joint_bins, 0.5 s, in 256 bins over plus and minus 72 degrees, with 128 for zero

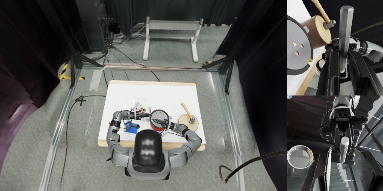R joints -43 -46 77 29 -62 -17 -72, 269 -42 214, 22 95 22, -38 -12 91, 30. L joints -42 30 -14 21 -75 70 -36, 297 -7 235, 10 -99 -12, -40 -15 90, 12. Camera -124 22 1224, 50 1 -87, 2 -100 0

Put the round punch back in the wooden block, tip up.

128 128 128 128 128 128 128 88 128 128 128 128 128 128 127 0
